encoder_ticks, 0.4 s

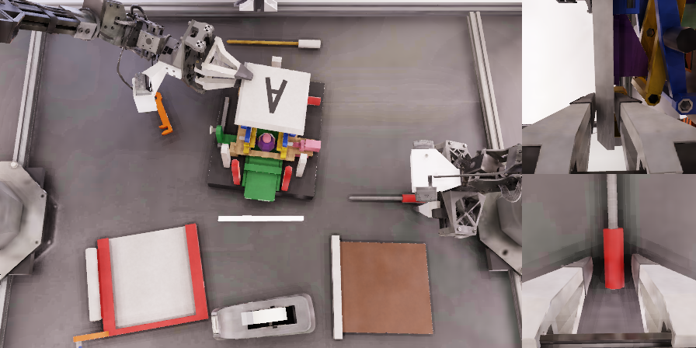R joints -15 -22 75 13 19 -23, 34 -281 18, 0 34 -94, 100 -4 -1, 28. L joints 51 32 23 79 -77 53, 216 27 112, -38 -92 -8, 1 9 -100, 12. Camera -161 14 798, 30 -2 -96, -1 -100 1
1881,1794,2903,2192,2261,1787,28,2627,2413,2310,2950,1173,2657,12

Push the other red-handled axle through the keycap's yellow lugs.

1883,1816,2905,2213,2239,1771,28,2627,2417,2308,2950,1173,2654,0
